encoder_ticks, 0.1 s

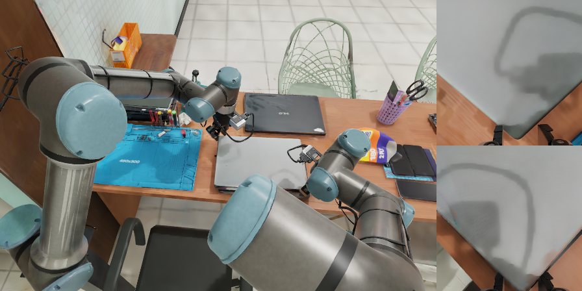R joints 55 -119 157 -129 -81 99, 273 -376 52, 11 11 -99, 73 -69 1, 36. L joints -125 -122 -92 -55 98 -82, 481 -55 60, 9 10 -99, -73 68 0, 37. Camera -219 -116 887, 61 6 -79, 9 -100 0
2674,690,3830,581,1127,3173,36,625,659,1002,1420,3162,1118,37

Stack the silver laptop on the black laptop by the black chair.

2678,695,3827,582,1124,3176,78,625,659,1002,1420,3162,1118,77
